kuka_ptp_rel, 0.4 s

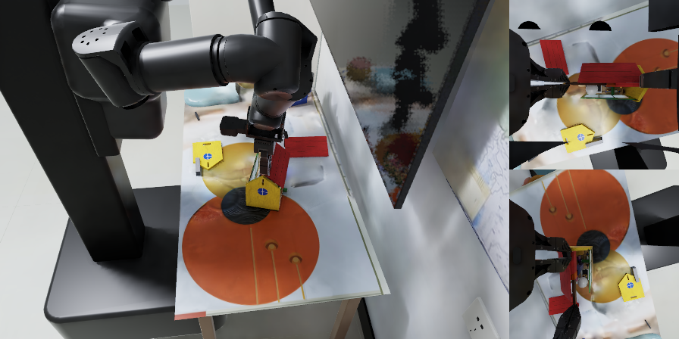R joints -110 -23 147 -123 -8 15 29, 307 -56 174, 3 15 -99, 28 95 16, 15. L joints -100 33 -130 -112 41 47 -31, 360 139 147, 0 0 -100, -95 30 0, 4. Camera 194 -895 1032, 7 70 -71, 100 -9 0

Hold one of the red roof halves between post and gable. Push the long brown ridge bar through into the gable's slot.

R: GRIP(0.0)
L: PTP_REL {A1 0.47, A2 -0.69, A3 0.61, A4 0.05, A5 0.57, A6 0.72, A7 0.41}
L: GRIP(0.0)
